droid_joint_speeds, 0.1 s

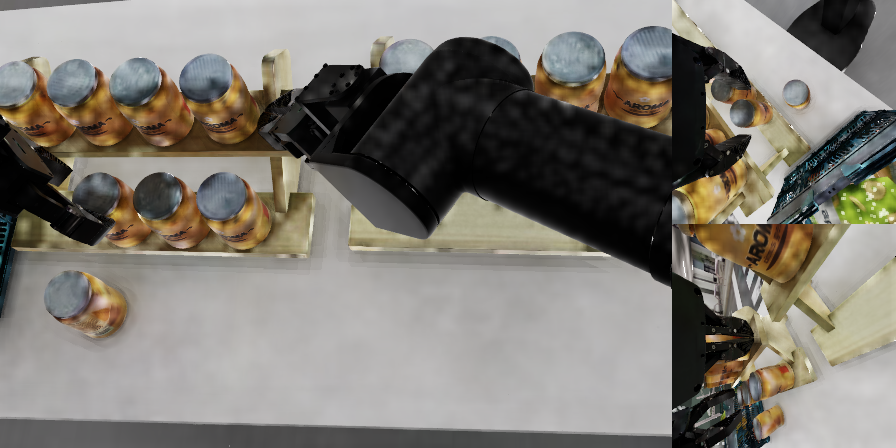R joints -67 -29 90 -79 113 -25 1, 554 23 153, 44 58 -69, -80 60 0, 0. L joints -74 46 -86 -88 -113 -67 8, 471 242 135, 11 -13 -99, 72 69 -1, 84. Camera 158 -192 853, 35 19 -92, 4 -98 -19

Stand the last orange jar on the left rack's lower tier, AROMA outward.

[0.01, 0.00, 0.00, -0.01, 0.00, 0.01, 0.01, 1.00, -0.32, 0.30, -0.53, -0.48, -0.72, 0.34, 0.82, 0.13]
